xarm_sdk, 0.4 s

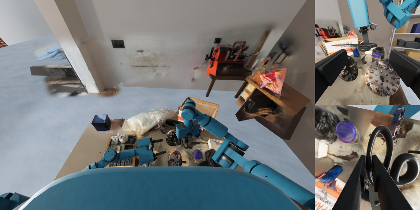R 394 -196 192, -18 -8 -98, -24 97 -4, 9. L 348 -29 211, 23 -97 -3, -97 -23 0, 71. Base. Camera 60 1 861, 72 0 -70, -1 -100 0
right.set_servo_cartesian([394.0, -196.0, 192.4, -177.9, -10.9, -166.7])
right.set_gripper_position(109)
left.set_servo_cartesian([347.9, -29.0, 211.0, -173.5, -88.2, -82.9])
left.set_gripper_position(840)
base.move(0.0, 0.0, 0.0)

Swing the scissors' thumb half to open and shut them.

right.set_servo_cartesian([405.3, -216.6, 192.5, -178.0, -11.2, -170.0])
right.set_gripper_position(0)
left.set_servo_cartesian([347.9, -29.3, 211.0, -173.9, -88.3, -82.5])
left.set_gripper_position(845)
base.move(0.0, 0.1, 0.0)
